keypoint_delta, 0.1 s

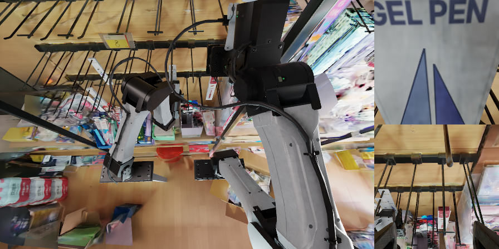R 102 291 332, -5 53 85, 100 1 5, 68. L -69 630 479, -3 21 98, 100 2 2, 31. Camera 1129, 0 92 39, 100 0 0

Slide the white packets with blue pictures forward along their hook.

R500500500496500500505500500 L500494476487501501508503500
